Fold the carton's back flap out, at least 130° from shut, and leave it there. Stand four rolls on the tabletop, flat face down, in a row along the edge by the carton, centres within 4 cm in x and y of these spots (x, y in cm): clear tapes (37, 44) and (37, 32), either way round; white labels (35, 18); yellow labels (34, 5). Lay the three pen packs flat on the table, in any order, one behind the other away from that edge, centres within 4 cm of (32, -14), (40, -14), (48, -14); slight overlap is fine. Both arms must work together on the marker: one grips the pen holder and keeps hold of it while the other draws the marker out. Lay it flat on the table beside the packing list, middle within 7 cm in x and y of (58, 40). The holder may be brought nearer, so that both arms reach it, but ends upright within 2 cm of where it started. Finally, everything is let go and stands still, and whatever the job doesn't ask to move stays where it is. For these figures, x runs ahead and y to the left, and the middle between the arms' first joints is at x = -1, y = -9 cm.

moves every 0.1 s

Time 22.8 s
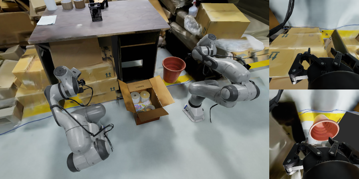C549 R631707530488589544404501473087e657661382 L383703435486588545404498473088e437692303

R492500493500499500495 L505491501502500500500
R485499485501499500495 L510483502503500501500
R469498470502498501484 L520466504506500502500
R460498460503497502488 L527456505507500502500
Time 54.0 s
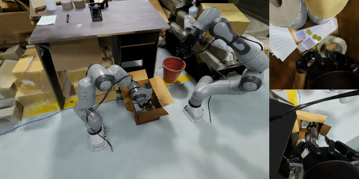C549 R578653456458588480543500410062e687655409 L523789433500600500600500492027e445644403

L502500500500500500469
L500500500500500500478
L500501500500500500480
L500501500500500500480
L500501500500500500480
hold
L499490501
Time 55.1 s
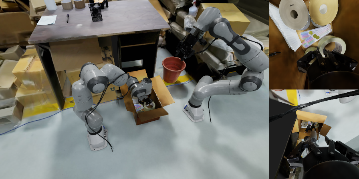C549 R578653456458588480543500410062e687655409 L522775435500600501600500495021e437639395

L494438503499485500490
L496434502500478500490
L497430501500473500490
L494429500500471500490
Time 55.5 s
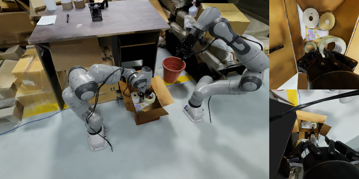C549 R578653456458588480543500410062e687655409 L520744437500600501595499533021e424634379

L491430500500470500490
L484432498501470499490
L479433496503470498490
L470436493505470497490
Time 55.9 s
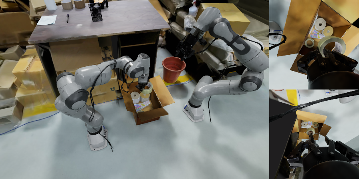C549 R578653456458588480543500410062e687655409 L512715437502600505569495572021e414635364

L465439492505470497490
L460443491505470497490
L458445491506471497490
R495506498501500499500 L458445489507471496490
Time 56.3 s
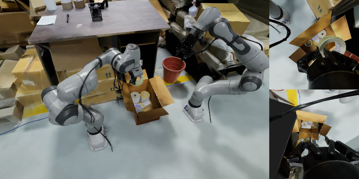C549 R577653456458588480543500410062e687654409 L495691434503599515529485594021e405640346

R490511496502500498500 L458445490507471496490
R480520494503500496500 L458445491507472495490
R474525492504499495500 L459445493506472494490
R469531490505499494500 L459444493507472493490
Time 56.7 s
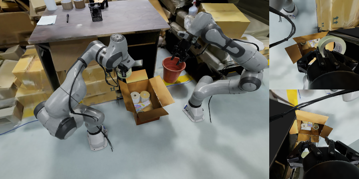C549 R569662453464592483544501410062e684653409 L477667431503596526484474595021e402648332

R467533489506500494500 L459443494507473492490
R466535489506499494500 L460443494507473491490
R464537489506499494500 L459444494506473490490
R464538490506499494500 L461443495507474489490
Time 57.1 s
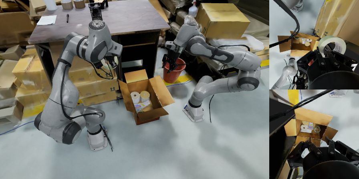C549 R554677448474596491546504412062e677648409 L460643429504593538442471576021e407653325

R465538490506499494500 L462443496508474488490
R466539493505499494500 L461443496508474488490
R466541495505499495500 L461443495507474488490
R468542497505499496500 L462442496507474488490
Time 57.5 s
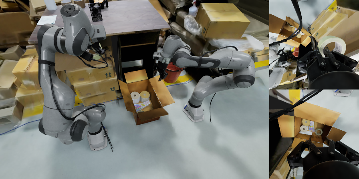C549 R540694444482598497549506413062e667642412 L442619428503586550412479543021e413652326

R470542497505499496500 L463441497507474488490
R470543499504500496500 L463442497508475488490
R469544500503499496500 L462442497508475488490
R471545501503499497500 L466448515506478490490
